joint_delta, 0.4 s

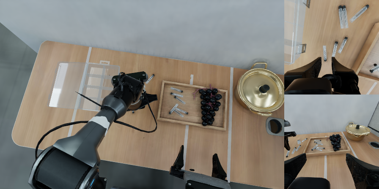R joints 1 8 0 -11 21 14, 180 -163 131, 92 -3 -39, -6 -100 -5, 99. L joints -18 104 -63 0 54 -36, 312 67 47, 1 -1 -100, 33 -94 1, 26. Camera 165 8 750, 27 5 -96, 18 -98 0

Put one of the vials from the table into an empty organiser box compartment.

L504502505500494498500
